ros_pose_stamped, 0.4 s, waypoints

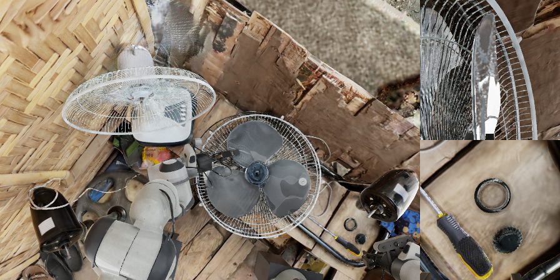R 228 -537 187, 11 6 -99, 47 -88 0, 62. L 482 43 162, 49 -84 -24, 11 -22 97, 10. Camera 330 120 1469, 14 3 -99, 22 -98 0
right_pose: {position: {x: 0.2275, y: -0.5368, z: 0.1874}, orientation: {x: -0.969, y: -0.240, z: -0.059, w: 0.014}}
right_gripper: {position: 0.0617}
left_pose: {position: {x: 0.4819, y: 0.0431, z: 0.1616}, orientation: {x: 0.763, y: 0.201, z: 0.164, w: 0.593}}
left_gripper: {position: 0.0103}

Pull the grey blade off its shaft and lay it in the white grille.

right_pose: {position: {x: 0.2274, y: -0.5364, z: 0.1879}, orientation: {x: -0.969, y: -0.240, z: -0.060, w: 0.017}}
right_gripper: {position: 0.0624}
left_pose: {position: {x: 0.4819, y: 0.0431, z: 0.1596}, orientation: {x: 0.763, y: 0.203, z: 0.165, w: 0.591}}
left_gripper: {position: 0.0501}
